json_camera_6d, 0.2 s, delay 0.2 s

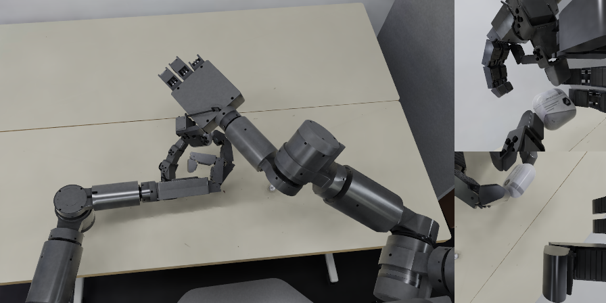R -63 -86 828, -2 29 96, 16 95 -28, 124, tips -61 -28 152, -102 -169 146, -78 -190 142, -6 -90 64. L -63 -25 855, -6 -94 32, 97 -13 -19, 44, tips -57 84 127, -69 145 128, -37 150 126, -11 105 32. Camera 887, 0 -48 -88
{"right": {"position": [-0.063, -0.086, 0.828], "rotation": [0.988, -0.146, 0.059, 0.157, 0.947, -0.282], "gripper": 0.124, "thumb": [-0.061, -0.028, 0.152], "index": [-0.102, -0.169, 0.146], "middle": [-0.078, -0.190, 0.142], "ring": [-0.006, -0.090, 0.064]}, "left": {"position": [-0.063, -0.025, 0.855], "rotation": [-0.218, -0.303, -0.928, 0.974, -0.126, -0.188], "gripper": 0.044, "thumb": [-0.057, 0.084, 0.127], "index": [-0.069, 0.145, 0.128], "middle": [-0.037, 0.150, 0.126], "ring": [-0.011, 0.105, 0.032]}}

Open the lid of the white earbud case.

{"right": {"position": [-0.065, -0.085, 0.833], "rotation": [0.988, -0.142, 0.067, 0.155, 0.945, -0.287], "gripper": 0.124, "thumb": [-0.060, -0.028, 0.152], "index": [-0.102, -0.169, 0.146], "middle": [-0.079, -0.190, 0.142], "ring": [-0.006, -0.090, 0.064]}, "left": {"position": [-0.064, -0.025, 0.855], "rotation": [-0.218, -0.303, -0.928, 0.974, -0.126, -0.187], "gripper": 0.042, "thumb": [-0.057, 0.084, 0.127], "index": [-0.069, 0.145, 0.128], "middle": [-0.037, 0.150, 0.126], "ring": [-0.011, 0.105, 0.032]}}
